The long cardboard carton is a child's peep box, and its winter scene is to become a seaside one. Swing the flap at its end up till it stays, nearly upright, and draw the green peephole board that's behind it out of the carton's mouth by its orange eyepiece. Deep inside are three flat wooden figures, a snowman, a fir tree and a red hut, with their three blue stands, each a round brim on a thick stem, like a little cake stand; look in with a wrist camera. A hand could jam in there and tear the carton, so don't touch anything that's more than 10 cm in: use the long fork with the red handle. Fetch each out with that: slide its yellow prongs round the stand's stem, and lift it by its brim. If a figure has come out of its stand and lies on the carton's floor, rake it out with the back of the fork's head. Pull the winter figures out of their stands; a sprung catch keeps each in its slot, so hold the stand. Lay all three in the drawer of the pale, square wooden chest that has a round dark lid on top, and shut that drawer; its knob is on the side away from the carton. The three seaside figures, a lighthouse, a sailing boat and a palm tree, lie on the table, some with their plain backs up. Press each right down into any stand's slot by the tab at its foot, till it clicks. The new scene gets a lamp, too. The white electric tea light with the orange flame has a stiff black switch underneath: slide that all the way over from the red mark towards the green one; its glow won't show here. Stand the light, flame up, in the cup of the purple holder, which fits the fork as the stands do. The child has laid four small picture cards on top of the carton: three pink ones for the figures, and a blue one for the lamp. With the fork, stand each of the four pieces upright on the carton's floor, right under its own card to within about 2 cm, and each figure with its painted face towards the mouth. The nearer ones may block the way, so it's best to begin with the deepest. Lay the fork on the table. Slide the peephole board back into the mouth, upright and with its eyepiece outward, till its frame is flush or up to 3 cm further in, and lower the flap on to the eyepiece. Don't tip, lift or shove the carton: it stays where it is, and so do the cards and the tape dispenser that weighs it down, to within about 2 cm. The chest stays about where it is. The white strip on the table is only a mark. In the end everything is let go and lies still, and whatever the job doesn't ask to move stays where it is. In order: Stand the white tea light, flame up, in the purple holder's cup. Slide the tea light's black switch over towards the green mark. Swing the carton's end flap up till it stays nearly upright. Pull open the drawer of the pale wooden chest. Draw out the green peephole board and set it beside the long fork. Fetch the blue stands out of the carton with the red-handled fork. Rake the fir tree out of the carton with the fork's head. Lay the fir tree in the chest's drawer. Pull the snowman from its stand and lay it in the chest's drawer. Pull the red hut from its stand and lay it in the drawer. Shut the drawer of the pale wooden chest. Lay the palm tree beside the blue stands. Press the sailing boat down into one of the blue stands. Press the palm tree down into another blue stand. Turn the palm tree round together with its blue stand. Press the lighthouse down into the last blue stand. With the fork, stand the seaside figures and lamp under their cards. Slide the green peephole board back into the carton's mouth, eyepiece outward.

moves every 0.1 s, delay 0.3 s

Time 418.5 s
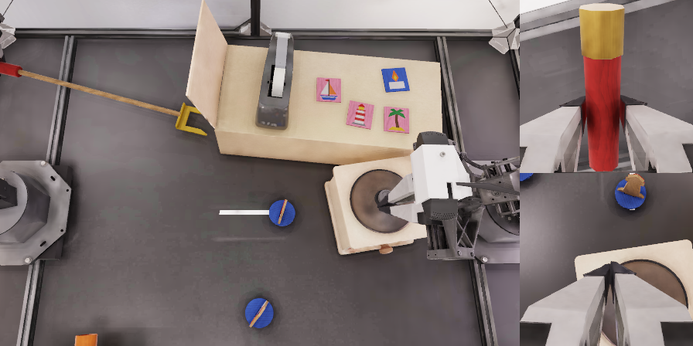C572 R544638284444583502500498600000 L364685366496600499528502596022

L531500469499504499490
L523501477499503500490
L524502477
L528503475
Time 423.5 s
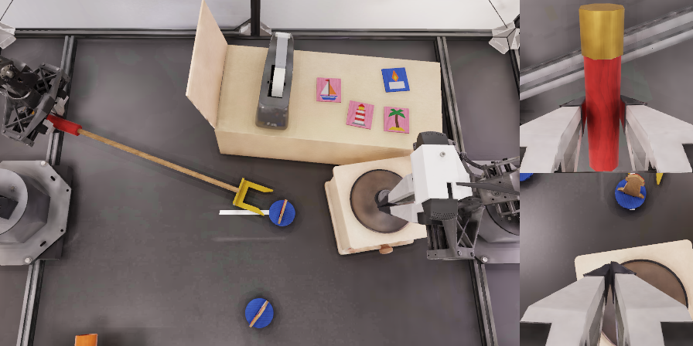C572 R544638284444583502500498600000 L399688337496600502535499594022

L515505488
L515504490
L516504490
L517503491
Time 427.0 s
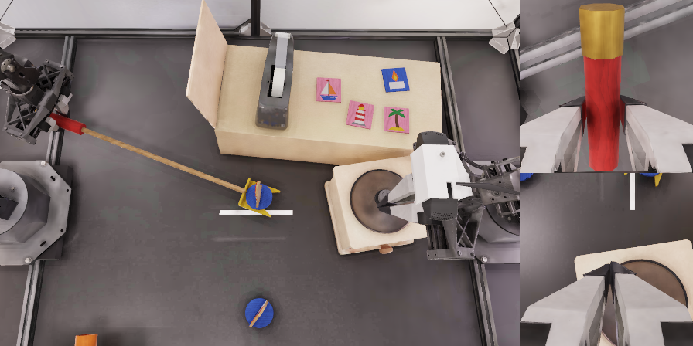C572 R544638284444583502500498600000 L400685337499600500537501593022

L465502511
L468500512
L467500512500497500490
L465500514
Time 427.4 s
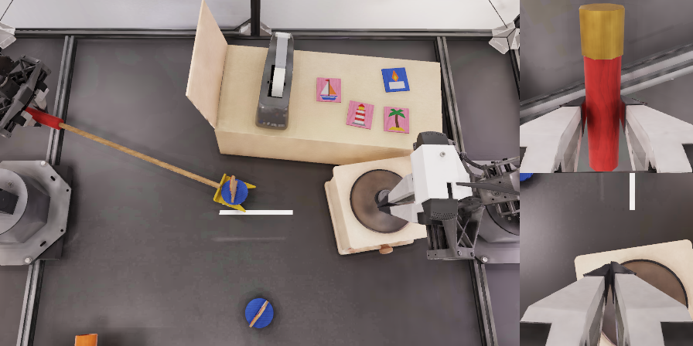C572 R544638284444583502500498600000 L388686340499600498537502593022

L468499513
L467499513501496501490
L465499515501494501490
L468499513501494501490
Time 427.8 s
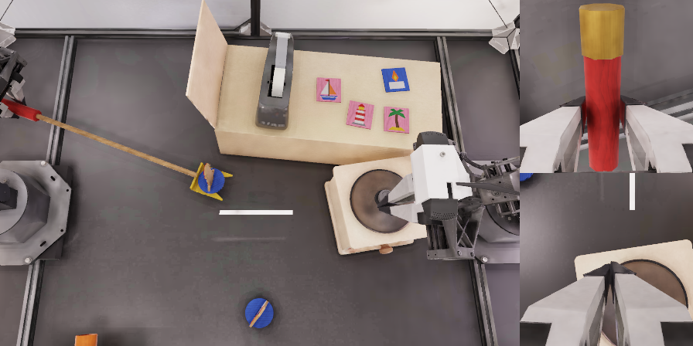C572 R544638284444583502500498600000 L378686344499600498536502593022

L466501514501491501490
L465503514500488501490
L481504512501486501490
L500504507501486501490
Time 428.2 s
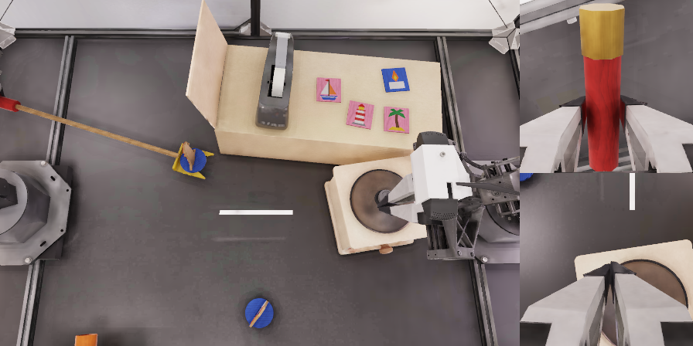C572 R544638284444583502500498600000 L365686349499600498529502596022

L522503503501491501490
L534501500
L540500496
L541500494
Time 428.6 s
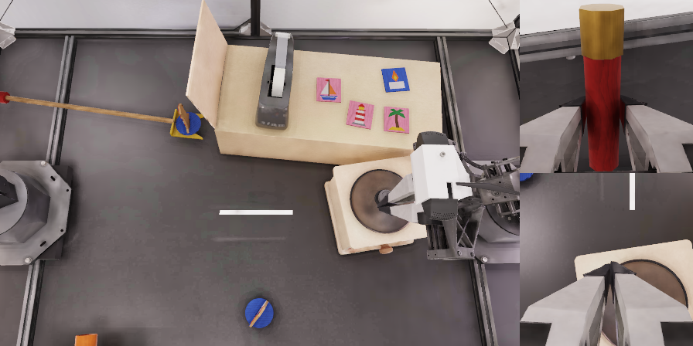C572 R544638284444583502500498600000 L359687352499600498514502599022

L541500492
L542499492
L543500491
L543499491
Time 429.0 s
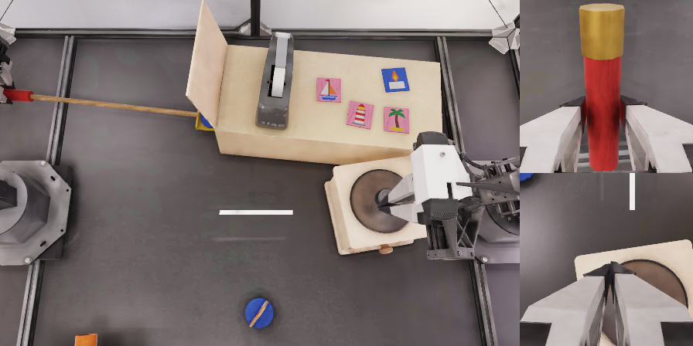C572 R544638284444583502500498600000 L371688353498600498510502599022

L543499491
L542499490
L541500490
L541500491
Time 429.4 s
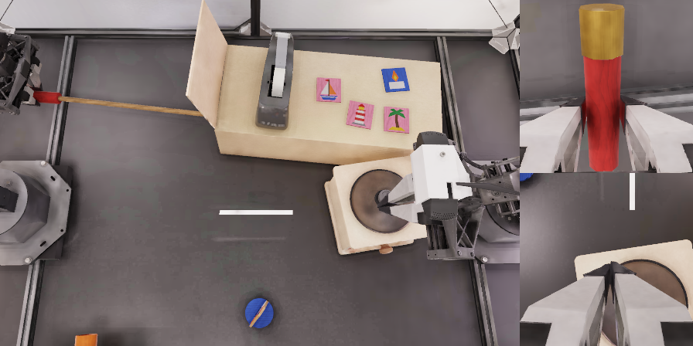C572 R544638284444583502500498600000 L387687351498600499510502599022

L542499493
L543499494
L543498495
L542499494500502499490
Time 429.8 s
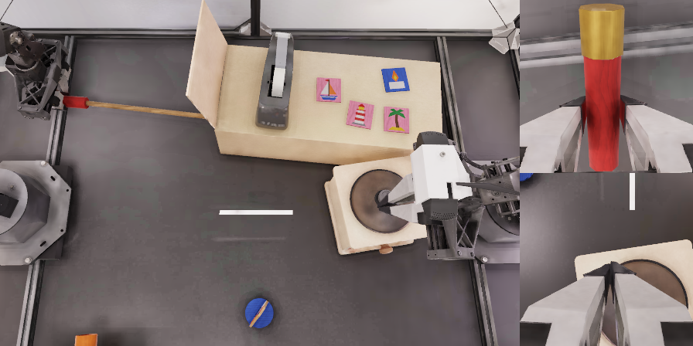C572 R544638284444583502500498600000 L402687349498600498510502599022

L542498495
L541498495
L535499495
L529500495
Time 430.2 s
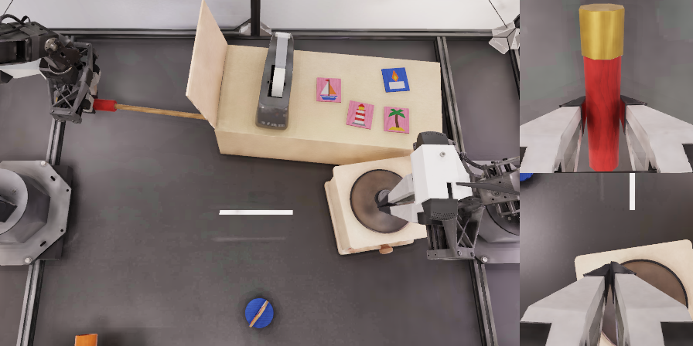C572 R544638284444583502500498600000 L416687347498600498511502599022

L525500496
L524500497
L524500496
L523500496
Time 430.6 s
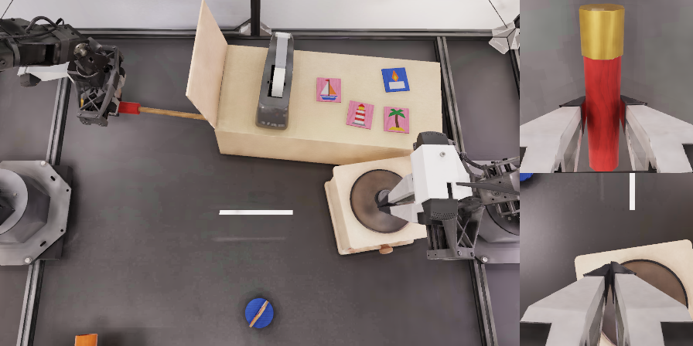C572 R544638284444583502500498600000 L428687346498600498512502599022

L516500497
L514500497
L513499497
L514498497
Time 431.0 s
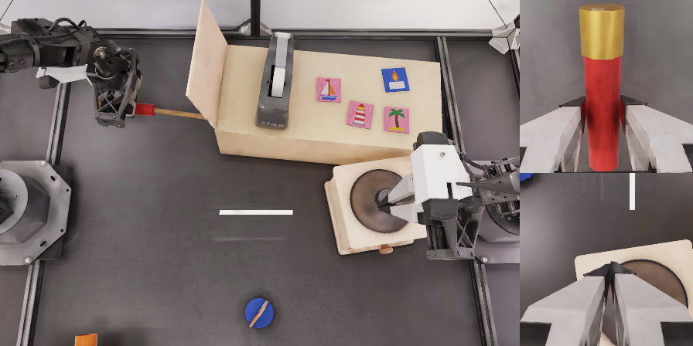C572 R544638284444583502500498600000 L435688345498600498512502599022

L512499496
L510499497
L510499497501500501490
L511499498
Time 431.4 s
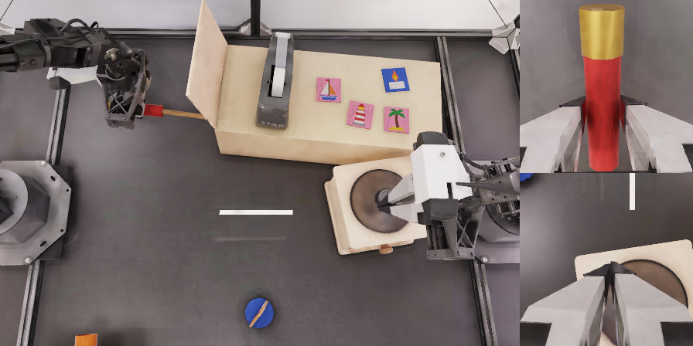C572 R544638284444583502500498600000 L439688345498600498512502599022

L508499498
L504499498500500501490
L502500498501500502490
L502500498
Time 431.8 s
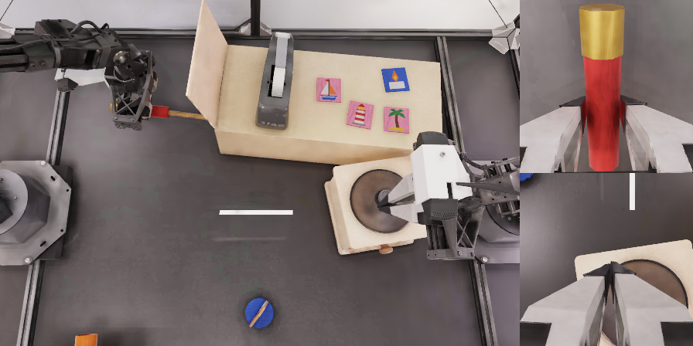C572 R544638284444583502500498600000 L441689344497600498511502599022

L502500499501501502490
hold
hold
L501498498
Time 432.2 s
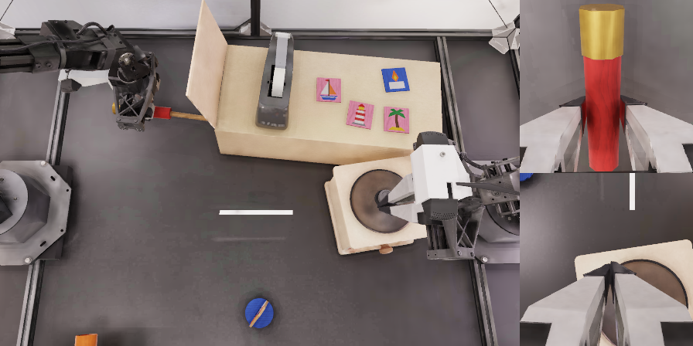C572 R544638284444583502500498600000 L442689344495600499511502599022

L500498498
L500498498
L501498499
L501498500
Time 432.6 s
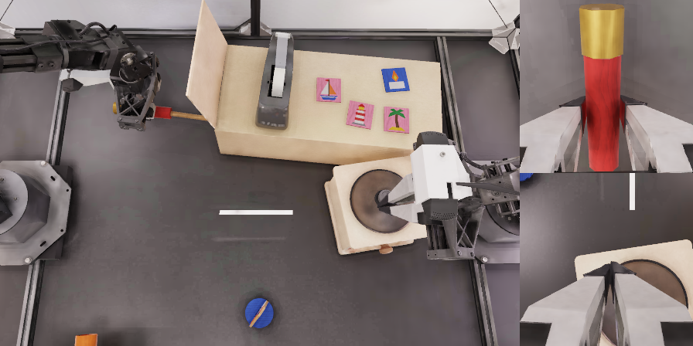C572 R544638284444583502500498600000 L442689344493600499511502599022

hold
hold
hold
hold
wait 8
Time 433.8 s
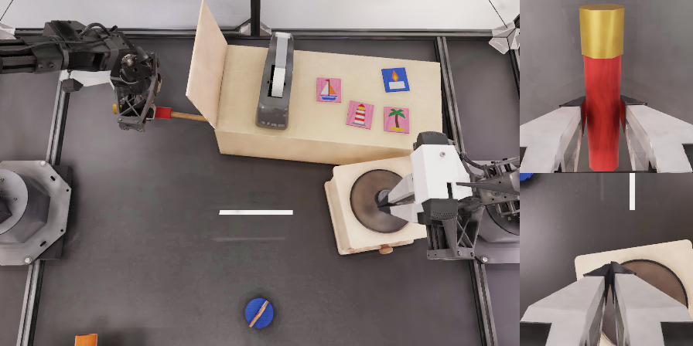C572 R544638284444583502500498600000 L442689344493600499512502599022

L492500500
L483500502
L476501501
L473502503
L473501503
L472501503
L467501502
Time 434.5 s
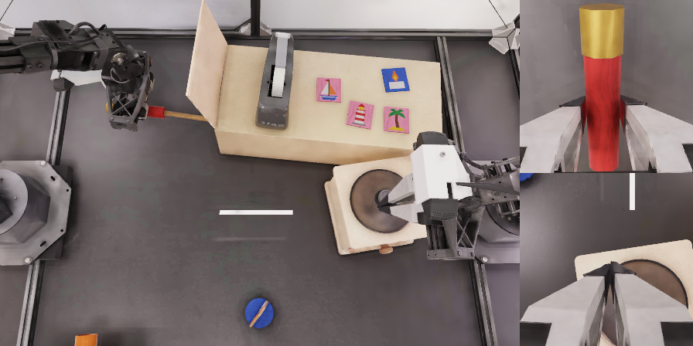C572 R544638284444583502500498600000 L438688344494600500512501599022

L462500503
L457500503
L455500503
L469501501
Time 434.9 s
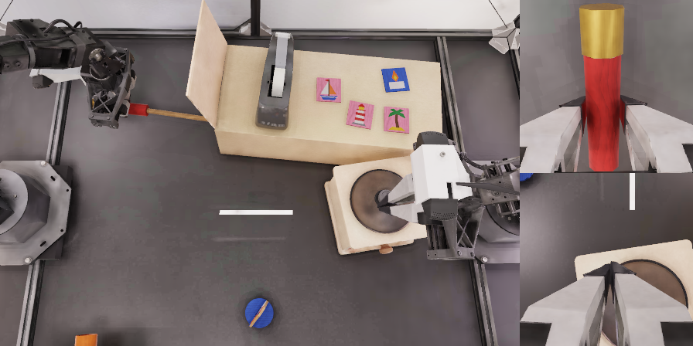C572 R544638284444583502500498600000 L429688346494600500513501599022

L468501502
L463502501
L468502501
L465502501
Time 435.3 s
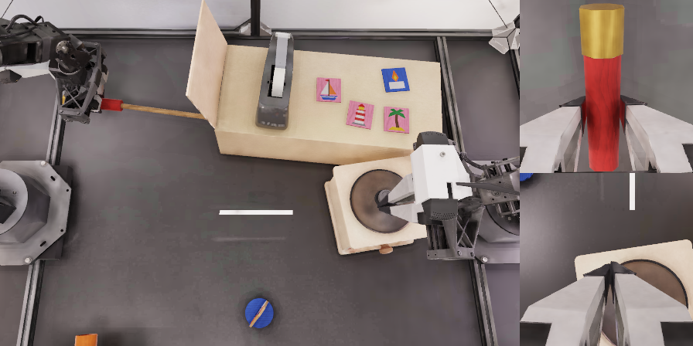C572 R544638284444583502500498600000 L417686347495600500512501599022

L462502501
L467503500
L466502500
L463502500
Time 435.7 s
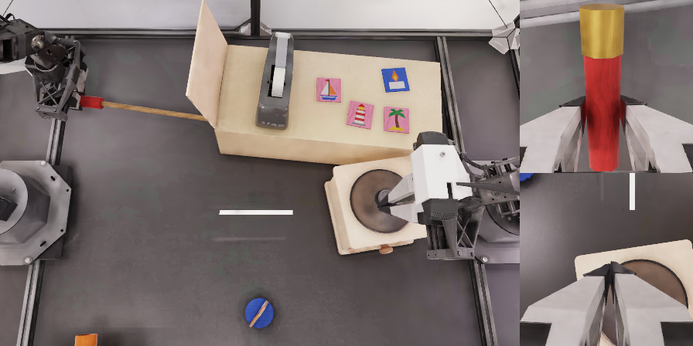C572 R544638284444583502500498600000 L408686348495600500513501599022

L468502500
L466503499
L464502500
L469503499
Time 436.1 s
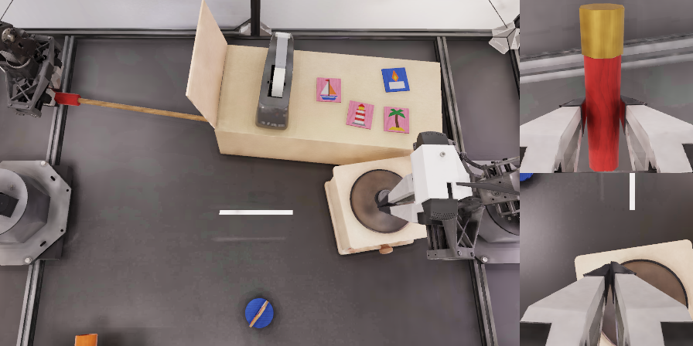C572 R544638284444583502500498600000 L395685350495600500512500599022

L467503499
L464503500
L469503500
L467503501
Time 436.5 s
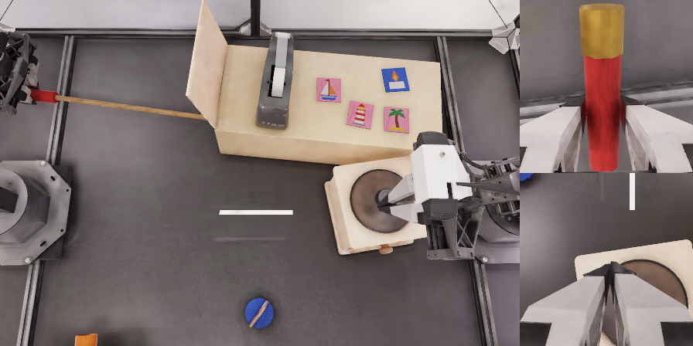C572 R544638284444583502500498600000 L384685351494600500512501599022

L464503503
L469503504
L472502502499504500490
L472501502500510500490
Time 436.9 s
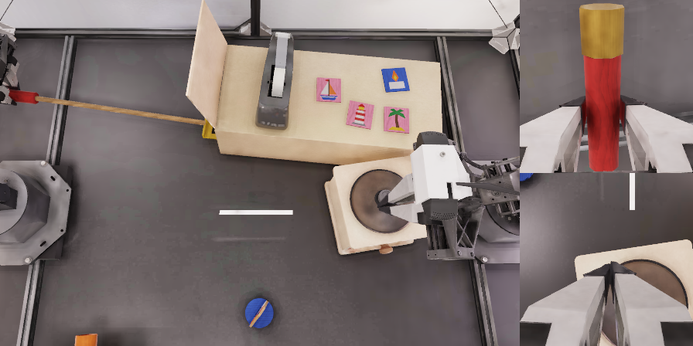C572 R544638284444583502500498600000 L374685351494600499513502599022

L489502498500516500490
L508503493499519500490
L528503490499519500490
L538503487499517500490
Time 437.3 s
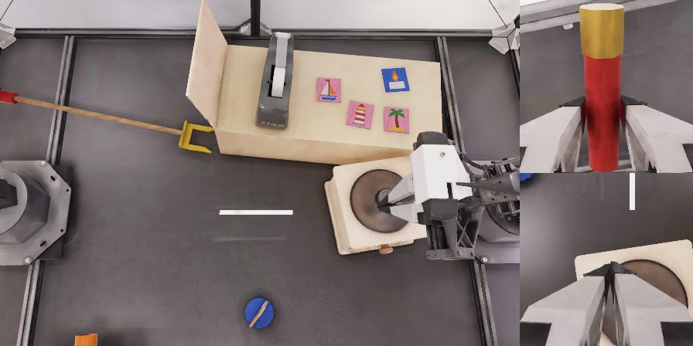C572 R544638284444583502500498600000 L364684351494600500521501598022

L540503486499515500490
L540503485499513500490
L540503484498512500490
L540503483498512500490
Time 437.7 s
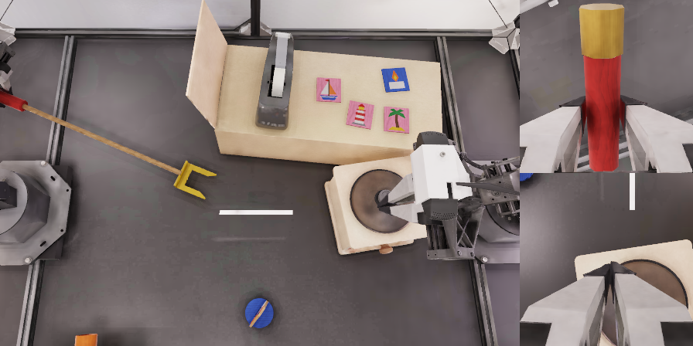C572 R544638284444583502500498600000 L373684349494600502542501591022

L526503487498508500490
L526504488498507501490
L529504487498507501490
L539504484498511501490
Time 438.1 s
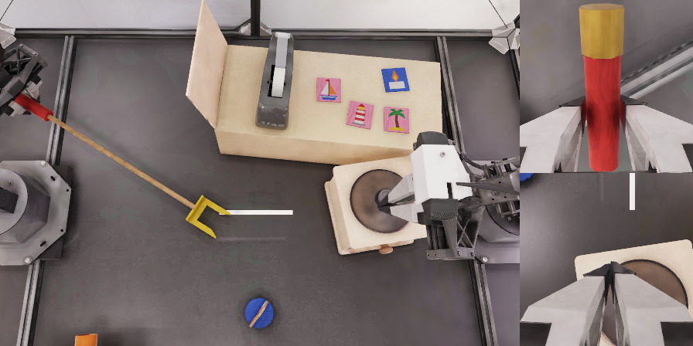C572 R544638284444583502500498600000 L387683345495600503555500584022

L526504488498508501490
L524507488498507501490
L522509489498506501490
L525511487497508501490
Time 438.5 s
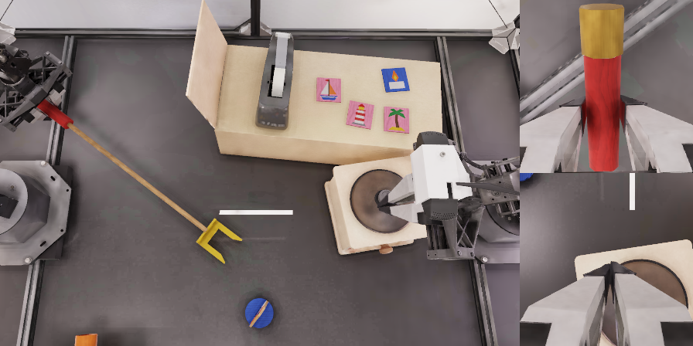C572 R544638284444583502500498600000 L398683341495600504562500578022

L520511489497507501490
L516510491498505501490
L511508494498503501490
L508509494
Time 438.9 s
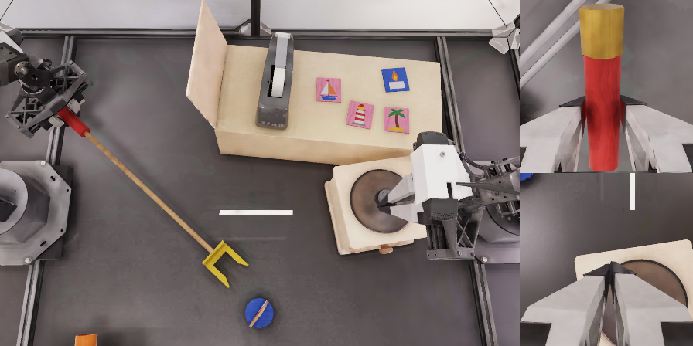C572 R544638284444583502500498600000 L405684339495600504568500574022

L505509494
L505509494
L504510493
L503511492
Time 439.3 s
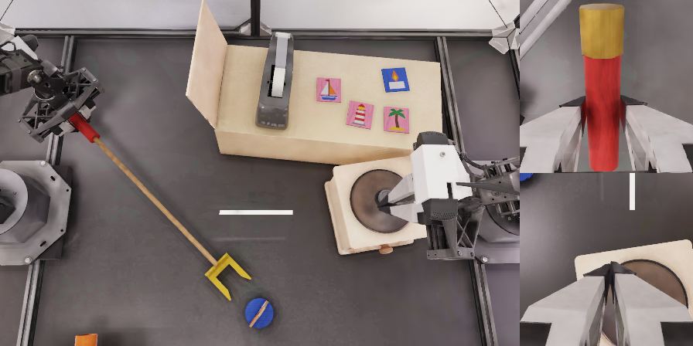C572 R544638284444583502500498600000 L410686336496600504571500570022

L503511492498501502490
L501510493498501502490
L499508495
L497507496
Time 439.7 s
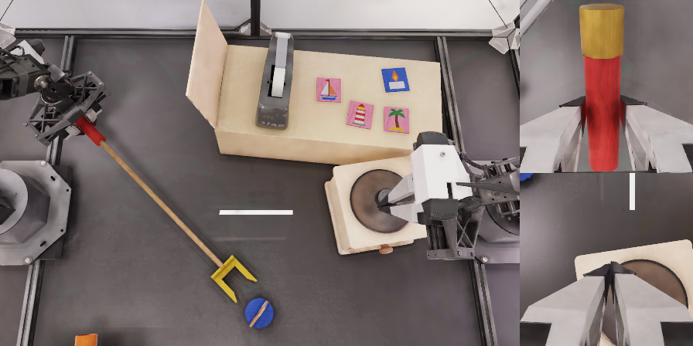C572 R544638284444583502500498600000 L413687335496600504571500570022

L497506497
L497506496
L496506497
L496506497
L497506497
L497506497
L496506496
L496506497
L497505497
L497506496
L497506497
L497505497
L496506497
L496505497
L496506496
L497506496
L497505497
L497505497
L497505497
L497505497
L497506497
L497505497
L498503499
L499502499
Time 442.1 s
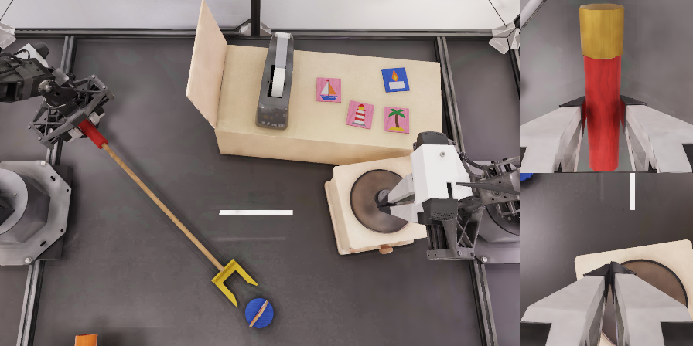C572 R544638284444583502500498600000 L413688334496600504572500570022

L499502499
L503502494
L507503490
L510503486
L512503485
L513502485
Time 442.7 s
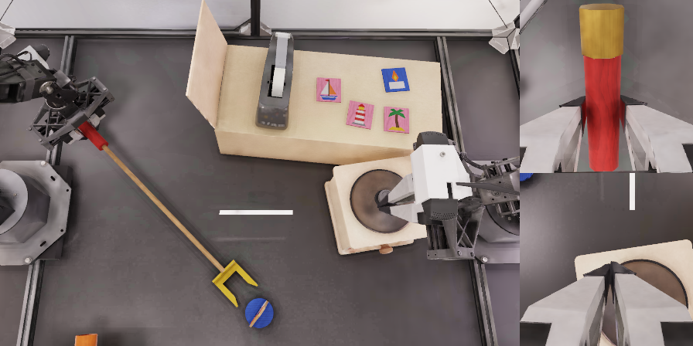C572 R544638284444583502500498600000 L414689333495600503571501570022

L512502484
L512502485
L512502485
L512502485
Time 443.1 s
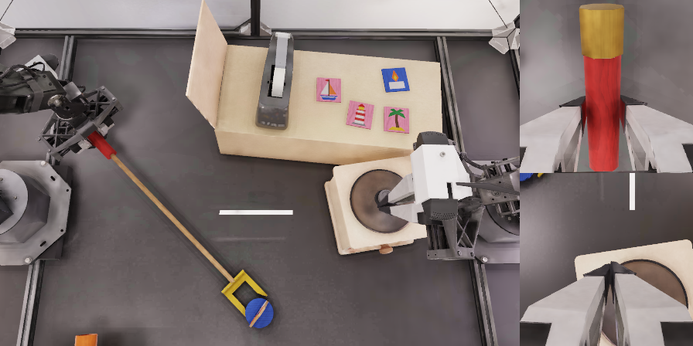C572 R544638284444583502500498600000 L418689328495600504571501570022

L513501485
L509501490
L510499493
L510498494
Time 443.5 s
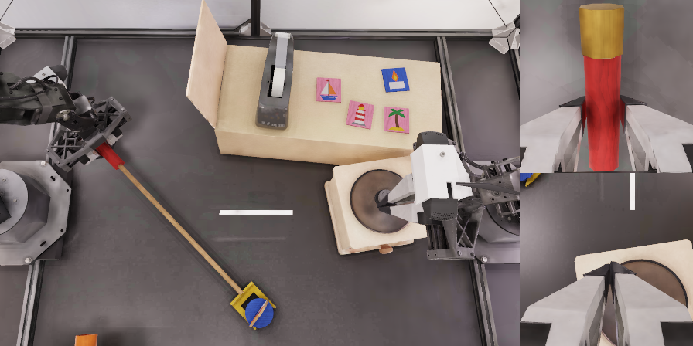C572 R544638284444583502500498600000 L422689323495600503571501570022

L511497494
L509495495499500499490
L507493497498500498490
L507490497498500497490
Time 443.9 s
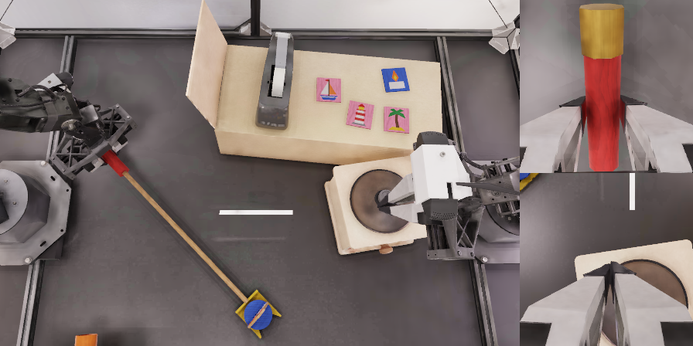C572 R544638284444583502500498600000 L425689320494600503572502570022

L508489498498500497490
L507492499
L505495501
L505496501
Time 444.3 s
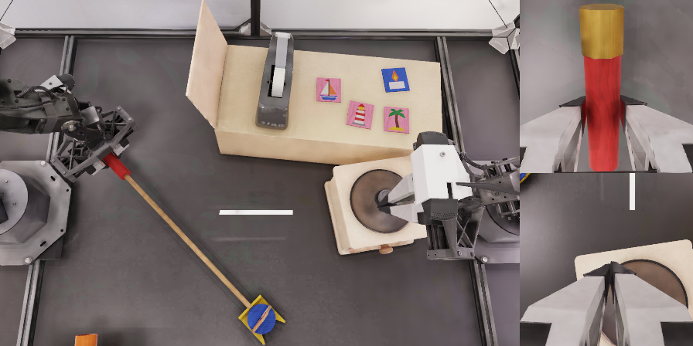C572 R544638284444583502500498600000 L426688318495600501572503570022

L504497502
L504497501
L505497502
L504498502
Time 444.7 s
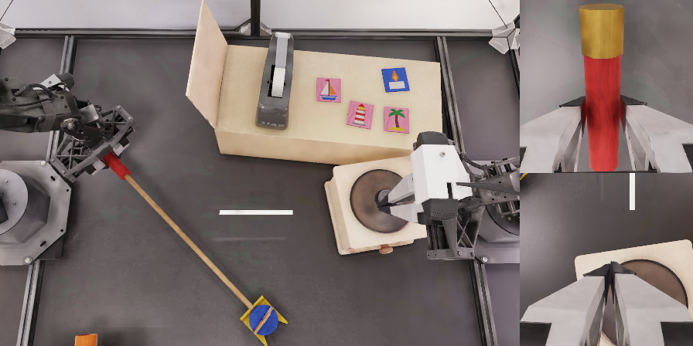C572 R544638284444583502500498600000 L427687318496600500571503570022

L504498501
L504498502
L504497501
L504498502
L504498501
L504498502
L504498502
L504498501
L504498501
L504498502
L504498502
L504497502
L504498502
L504498501
L504498501
L505497502
L504498502
L504498502
L492498511500498499490
L481497521500497499490
L477498522500495499490
L472500522500494500490
L469501521500495500490
L471501519499495500490
L469501519499494500490
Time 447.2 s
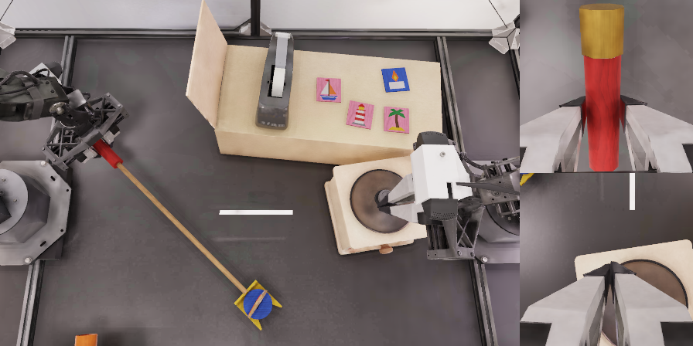C572 R544638284444583502500498600000 L422686324497600501570501572022

L468501520499494500490
L471502517499494501490
L470501517500494500490
L467501518500494500490
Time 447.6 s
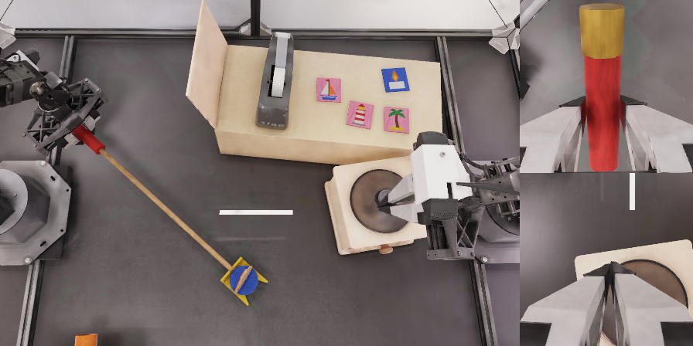C572 R544638284444583502500498600000 L412686331498600500566501575022

L469501517500494500490
L469501517499493500490
L468500519499494500490
L471499520500494500490
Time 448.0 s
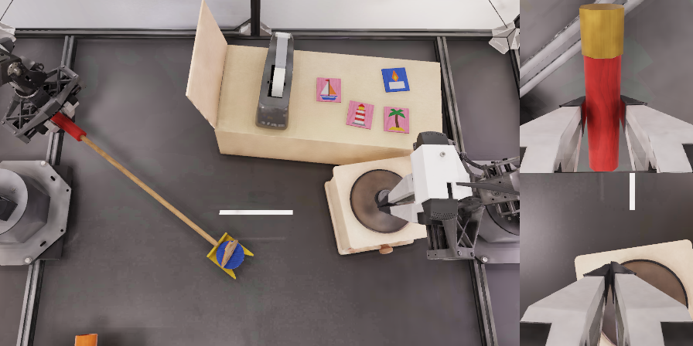C572 R544638284444583502500498600000 L403686336497600500562502578022

L470499521501493500490
L467499522501493500490
L470498520501493500490
L469498521501492500490
